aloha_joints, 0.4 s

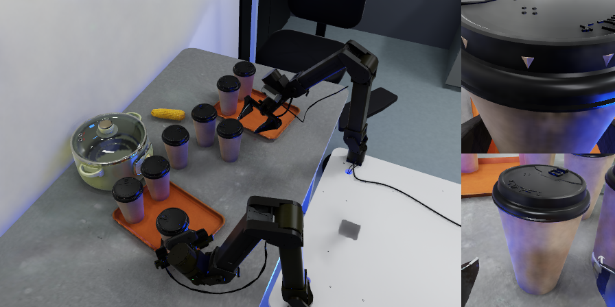R joints -5 94 47 2 -62 -43, 370 -190 114, 41 85 -34, 90 -44 -1, 87. L joints 20 98 31 37 50 24, 384 292 67, 76 -55 -35, -58 -81 2, 71. Camera -51 839 1111, 30 -63 -72, -90 -43 0
[0.350, 1.704, 0.535, 0.646, 0.868, 0.412, 0.81, -0.088, 1.636, 0.818, 0.039, -1.080, -0.748, 0.98]

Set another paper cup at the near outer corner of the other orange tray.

[0.350, 1.704, 0.535, 0.648, 0.868, 0.411, 1.00, 0.014, 1.779, 0.804, 0.308, -1.004, -0.615, 1.00]
